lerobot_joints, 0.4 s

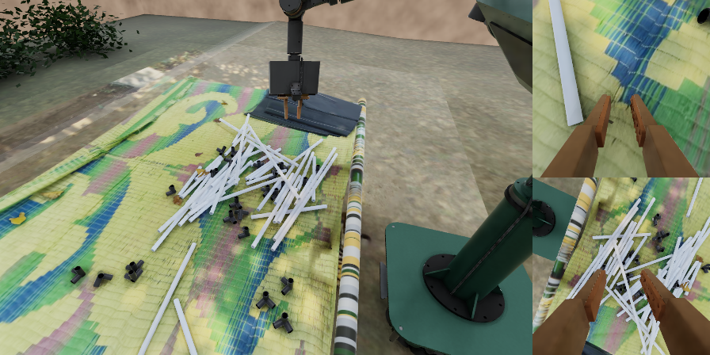R joints 57 128 46 41 -106 -78 68, 505 -64 301, -10 32 -94, 92 39 3, 30. L joints -136 -53 96 -78 -70 63 72, 453 572 29, 29 -47 -84, -86 -51 -1, 17. Camera 366 661 668, 22 -73 -64, -96 -29 0
{"right_j1.pos": 57.1, "right_j2.pos": 127.5, "right_j3.pos": 45.6, "right_j4.pos": 40.9, "right_j5.pos": -106.4, "right_j6.pos": -78.3, "right_j7.pos": 67.6, "right_grip.pos": 42, "left_j1.pos": -136.4, "left_j2.pos": -53.2, "left_j3.pos": 96.2, "left_j4.pos": -78.3, "left_j5.pos": -70.0, "left_j6.pos": 63.4, "left_j7.pos": 72.3, "left_grip.pos": 24}

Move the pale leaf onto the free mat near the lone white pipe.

{"right_j1.pos": 57.1, "right_j2.pos": 127.5, "right_j3.pos": 45.6, "right_j4.pos": 40.9, "right_j5.pos": -106.4, "right_j6.pos": -78.3, "right_j7.pos": 67.6, "right_grip.pos": 42, "left_j1.pos": -135.7, "left_j2.pos": -51.8, "left_j3.pos": 95.7, "left_j4.pos": -81.5, "left_j5.pos": -70.0, "left_j6.pos": 64.9, "left_j7.pos": 69.5, "left_grip.pos": 47}
